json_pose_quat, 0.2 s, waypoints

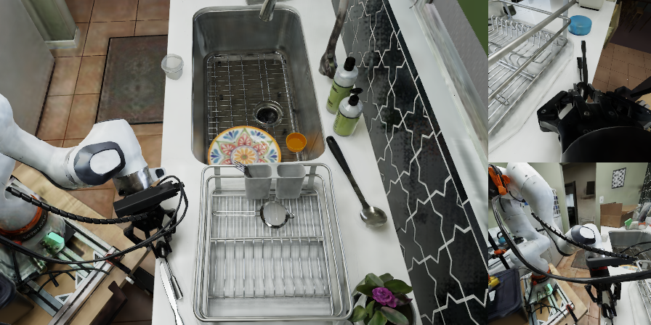R 422 125 33, 63 -40 -67, -52 -86 2, 31. Camera 752 -11 965, -27 43 -86, 84 54 0
{"arm": {"position": [0.422, 0.125, 0.033], "rotation": [0.118, 0.881, -0.240, 0.390], "gripper": 0.031}}

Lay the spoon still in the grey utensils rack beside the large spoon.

{"arm": {"position": [0.431, 0.130, 0.020], "rotation": [0.113, 0.878, -0.252, 0.391], "gripper": 0.000}}
